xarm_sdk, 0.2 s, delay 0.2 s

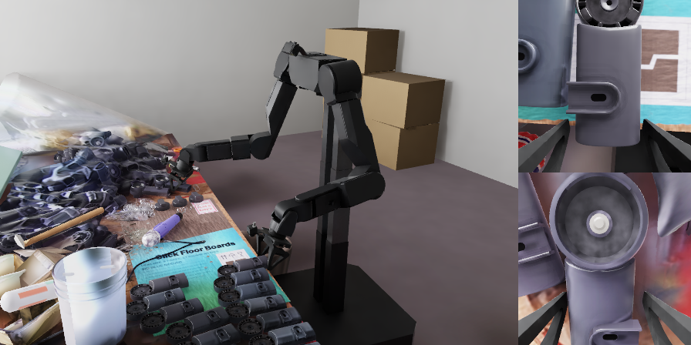R 600 -344 25, 30 -20 -93, -55 -84 0, 77. L 452 395 27, 42 3 -91, 7 -100 0, 73. Base. Camera 897 1608 796, -31 -89 -34, -94 33 0
right.set_servo_cartesian([599.7, -343.6, 25.4, 180.0, -21.2, -33.3])
right.set_gripper_position(653)
left.set_servo_cartesian([451.6, 394.7, 26.8, 180.0, -24.9, 4.3])
left.set_gripper_position(618)
base.move(0.0, 0.0, 0.0)

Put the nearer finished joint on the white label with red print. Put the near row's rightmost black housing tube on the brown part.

right.set_servo_cartesian([598.9, -341.8, 24.3, 180.1, -21.0, -33.3])
right.set_gripper_position(663)
left.set_servo_cartesian([452.9, 394.8, 27.6, 180.0, -25.0, 4.2])
left.set_gripper_position(632)
base.move(-0.1, 0.0, 0.0)
